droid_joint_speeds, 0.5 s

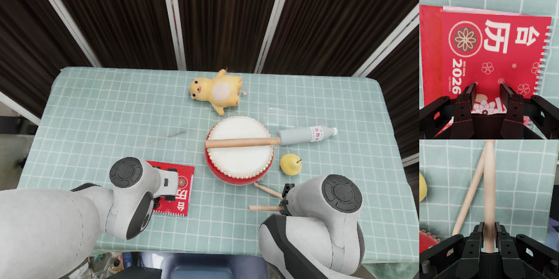R joints -2 -8 5 -166 1 158 43, 344 -233 98, 0 -1 -100, -100 -8 0, 15. L joints -16 11 3 -161 -5 174 33, 367 177 29, 4 -1 -100, -100 -9 -4, 36. Camera 262 -3 827, 36 3 -93, 11 -99 1

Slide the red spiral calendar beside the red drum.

[0.00, 0.00, 0.00, 0.00, 0.00, 0.00, 0.00, 1.00, -0.34, -0.05, 0.02, -0.08, 0.00, 0.04, -0.38, 0.58]
